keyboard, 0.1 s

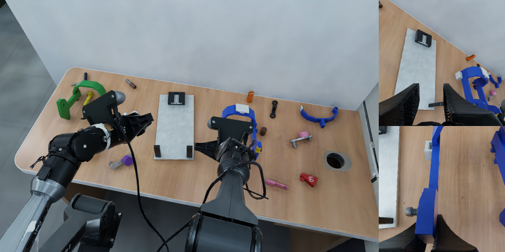R 98 726 421, -2 83 55, 99 11 -13, 10. L -117 602 428, 46 58 67, 80 -61 -1, 28. Camera 807, 1 82 57, 100 -1 0

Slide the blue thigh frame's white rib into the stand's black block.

R> r4 w1 e1 j1 x10 L> d8 f1 k3 l2 x2
